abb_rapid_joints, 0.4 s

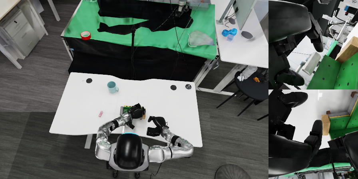R joints -22 -79 63 -21 7 11 -30, 242 -135 115, 0 49 -87, 90 38 21, 46, tips -11 55 133, -11 113 131, -48 45 63. L joints -47 17 -72 32 92 15 26, 375 -38 120, 89 -1 -45, 1 100 0, 66, tips 3 -48 133, 1 -123 133, -40 -46 63. Camera -133 -16 1255, 51 1 -86, 5 -100 2
T_ROB_R: MoveAbsJ [-22.3,-79.0,63.4,-21.4,7.3,11.1,-29.7], vmax, fine, tool0;
T_ROB_R: g_MoveTo 46.3;
T_ROB_R: Set_thumb [-11.1,55.5,132.6];
T_ROB_R: Set_index [-10.5,112.6,130.6];
T_ROB_R: Set_middle [-47.7,45.4,62.5];
T_ROB_L: MoveAbsJ [-47.4,16.7,-72.1,32.1,92.3,14.7,25.7], vmax, fine, tool0;
T_ROB_L: g_MoveTo 65.6;
T_ROB_L: Set_thumb [2.5,-48.1,133.5];
T_ROB_L: Set_index [0.8,-123.5,132.7];
T_ROB_L: Set_middle [-40.0,-46.1,63.0];

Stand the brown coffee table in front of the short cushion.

T_ROB_R: g_MoveTo 53.1;
T_ROB_R: Set_thumb [-11.0,56.1,132.6];
T_ROB_R: Set_index [-10.3,111.7,130.5];
T_ROB_L: MoveAbsJ [-47.7,16.5,-72.1,32.6,92.1,14.5,25.9], vmax, fine, tool0;
T_ROB_L: g_MoveTo 83.9;
T_ROB_L: Set_thumb [1.5,-41.6,133.1];
T_ROB_L: Set_index [-0.8,-129.3,132.5];
